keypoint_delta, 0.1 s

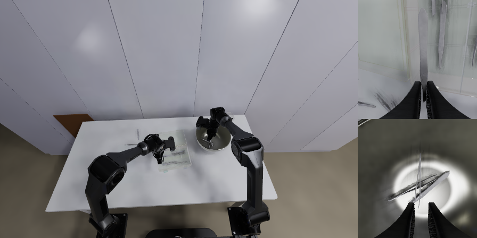R 182 831 529, -2 100 2, 39 -1 92, 14. L -126 835 429, -8 95 31, 14 31 -94, 5. Camera 913, -1 78 62, 100 1 0

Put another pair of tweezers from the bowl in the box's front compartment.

R501508504497500502496501493 L509509497501497509502499500
